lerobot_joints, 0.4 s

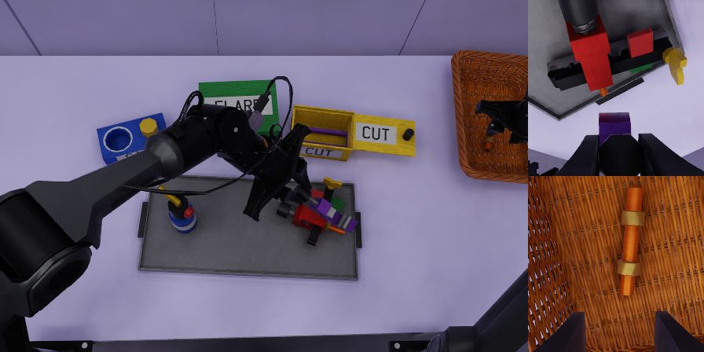R joints -25 119 -92 2 56 -9, 414 -494 90, 17 -3 -99, -33 -94 -3, 39. L joints -44 116 -88 -34 50 -84, 272 -91 147, -13 -55 -82, 83 -52 21, 22. Camera -4 -6 855, 39 -4 -92, -1 -100 4
{"right_j1.pos": -25.3, "right_j2.pos": 119.0, "right_j3.pos": -92.0, "right_j4.pos": 2.3, "right_j5.pos": 56.4, "right_j6.pos": -9.1, "right_grip.pos": 39, "left_j1.pos": -43.8, "left_j2.pos": 116.5, "left_j3.pos": -87.7, "left_j4.pos": -33.8, "left_j5.pos": 50.4, "left_j6.pos": -83.9, "left_grip.pos": 22}

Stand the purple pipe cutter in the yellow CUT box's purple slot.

{"right_j1.pos": -23.8, "right_j2.pos": 102.6, "right_j3.pos": -81.3, "right_j4.pos": 7.9, "right_j5.pos": 56.9, "right_j6.pos": -28.5, "right_grip.pos": 40, "left_j1.pos": -43.8, "left_j2.pos": 116.5, "left_j3.pos": -87.7, "left_j4.pos": -33.8, "left_j5.pos": 50.4, "left_j6.pos": -83.9, "left_grip.pos": 0}
